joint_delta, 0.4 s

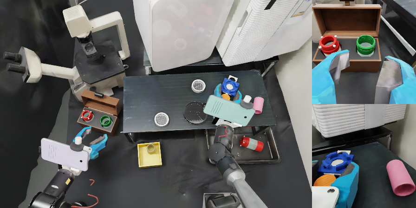R joints 13 71 -27 59 -38 94, 416 -350 174, 88 -40 -25, -42 -91 -1, 63. L joints -20 39 -31 6 30 133, 287 188 113, 81 -30 -50, -35 -94 1, 51. Camera 57 -44 910, 40 -2 -92, -5 -100 0

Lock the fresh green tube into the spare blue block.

R497485483535518455459 L479537473535512454501
